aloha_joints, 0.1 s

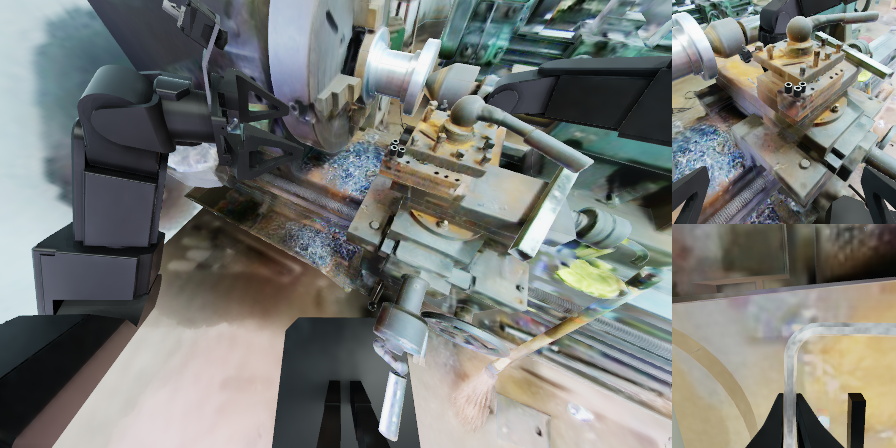R joints -84 41 107 -62 -86 36 58, 646 -277 993, 3 19 -98, 84 -54 -8, 8. L joints 30 -32 -12 118 79 -27 -71, 481 101 1198, 29 -89 -35, -95 -31 -1, 100. Torso joints 16. Base. Camera 220 26 1376, 50 2 -87, 1 -100 -1
[0.524, -0.565, -0.210, 2.059, 1.370, -0.466, -1.233, 1.00, -1.466, 0.719, 1.861, -1.078, -1.506, 0.627, 1.010, 0.08, 0.016, 0.000, 0.000, 0.000]

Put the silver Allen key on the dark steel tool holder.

[0.524, -0.565, -0.210, 2.059, 1.370, -0.466, -1.233, 0.99, -1.495, 0.732, 1.838, -1.088, -1.525, 0.630, 1.059, 0.00, 0.016, 0.000, 0.000, 0.000]
